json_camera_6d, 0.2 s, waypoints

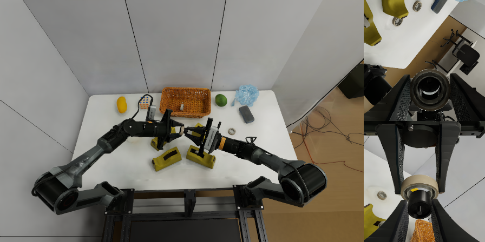R 28 45 783, -93 -30 22, 23 -93 -27, 23. L -12 36 779, 78 4 62, 25 -94 -25, 40. Camera 974, -2 -52 -86
{"right": {"position": [0.028, 0.045, 0.783], "rotation": [-0.290, 0.200, -0.936, 0.233, -0.934, -0.272], "gripper": 0.023}, "left": {"position": [-0.012, 0.036, 0.779], "rotation": [-0.568, -0.352, 0.744, 0.250, -0.935, -0.251], "gripper": 0.040}}

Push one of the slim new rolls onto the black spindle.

{"right": {"position": [0.028, 0.045, 0.783], "rotation": [-0.291, 0.200, -0.936, 0.233, -0.934, -0.272], "gripper": 0.000}, "left": {"position": [-0.013, 0.035, 0.781], "rotation": [-0.572, -0.361, 0.737, 0.253, -0.932, -0.260], "gripper": 0.033}}
